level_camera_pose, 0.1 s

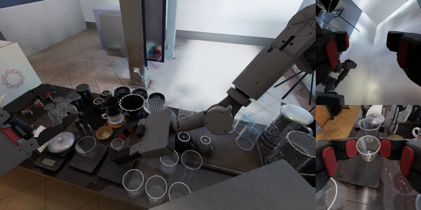R -183 568 361, -83 55 12, 14 1 99, 23. L -341 358 400, 74 -25 63, -54 -77 33, 106. Base. Head -18 42. Camera 702, 0 68 74, 100 0 0
R454642340417555512514501599023 L415589350574475563446423533106 B500500500 E500500

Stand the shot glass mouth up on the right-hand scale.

R454647338423563509511499599013 B500500501 E500499
